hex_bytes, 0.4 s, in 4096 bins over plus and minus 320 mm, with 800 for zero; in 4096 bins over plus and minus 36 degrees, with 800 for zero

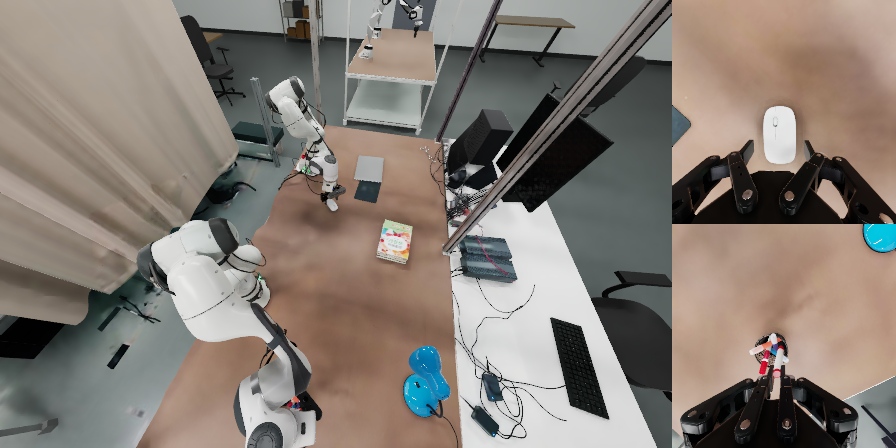R -139 939 -107, -1 100 0, 74 1 -67, 14. L -30 1094 983, 0 100 0, -87 0 -50, 81. Camera 1137, 0 81 59, 100 0 0

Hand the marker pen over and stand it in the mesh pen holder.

8017FB89A800800800FF080080585A80080080012D
